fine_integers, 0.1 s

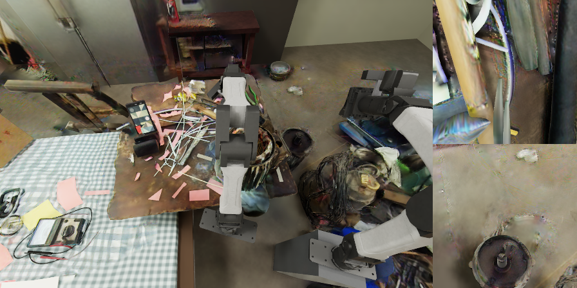R 462 -149 188, 75 10 -65, 13 -99 0, 47. L 415 230 101, 35 -6 -93, 81 -47 34, 4. Camera -122 191 728, 51 15 -84, 27 -96 -1
46179,-14906,18777,-28007,-1876,-12821,4659,41546,23003,10097,24822,14626,4118,428

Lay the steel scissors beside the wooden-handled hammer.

43134,-18829,20678,-28395,-412,-13133,4646,43813,19703,9147,23400,15903,3857,0
